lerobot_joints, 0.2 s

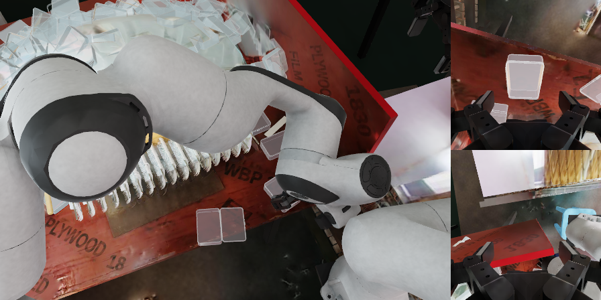R joints -4 -47 -11 -137 -8 91 34, 286 -416 431, -1 0 -100, -100 -1 1, 85. L joints -32 34 -44 -117 61 120 -4, 234 -206 73, 40 17 -90, -42 91 -1, 85. Camera -111 29 900, 50 -11 -86, -22 -98 0
{"right_j1.pos": -4.1, "right_j2.pos": -46.6, "right_j3.pos": -10.6, "right_j4.pos": -137.4, "right_j5.pos": -7.7, "right_j6.pos": 90.6, "right_j7.pos": 33.5, "right_grip.pos": 100, "left_j1.pos": -32.2, "left_j2.pos": 34.1, "left_j3.pos": -44.3, "left_j4.pos": -117.0, "left_j5.pos": 60.7, "left_j6.pos": 120.1, "left_j7.pos": -4.4, "left_grip.pos": 100}

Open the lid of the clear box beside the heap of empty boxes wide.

{"right_j1.pos": -4.1, "right_j2.pos": -46.5, "right_j3.pos": -10.6, "right_j4.pos": -137.4, "right_j5.pos": -7.7, "right_j6.pos": 90.6, "right_j7.pos": 33.5, "right_grip.pos": 100, "left_j1.pos": -31.9, "left_j2.pos": 34.0, "left_j3.pos": -44.3, "left_j4.pos": -117.1, "left_j5.pos": 60.8, "left_j6.pos": 120.6, "left_j7.pos": -4.1, "left_grip.pos": 100}
